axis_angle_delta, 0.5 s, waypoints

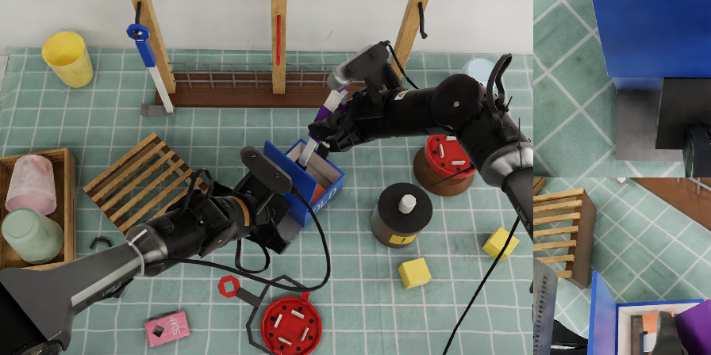R 397 -70 179, 33 62 -72, 71 -66 -24, 43. L 301 19 56, 37 -33 -87, -67 -74 0, 0. Camera -4 -1 862, 41 2 -91, 2 -100 -2

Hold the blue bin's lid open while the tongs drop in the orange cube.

right position: -13.9 -7.3 3.0; rotation: -0.48 -0.33 -0.81 21.3; gripper: 4.0
left position: 0.0 0.0 3.0; rotation: 0.54 0.82 0.20 1.2
